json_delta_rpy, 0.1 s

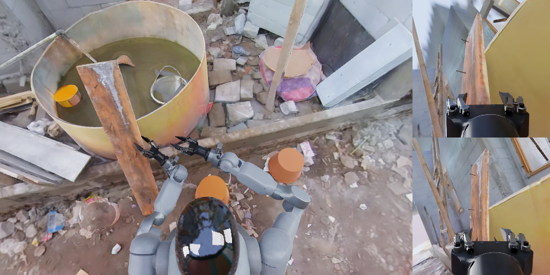R 516 171 611, 34 93 13, 88 -27 -39, 61. L 559 383 540, 44 72 54, 88 -21 -43, 69. Camera -1 -1 1568, 49 1 -87, 1 -100 -1

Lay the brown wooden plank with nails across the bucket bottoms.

{"right": {"position": {"x": -2.3, "y": 8.0, "z": 4.1}, "rotation": {"roll": 0.8, "pitch": 0.7, "yaw": 0.5}, "grip": 0.66}, "left": {"position": {"x": 0.0, "y": 3.9, "z": 0.3}}}
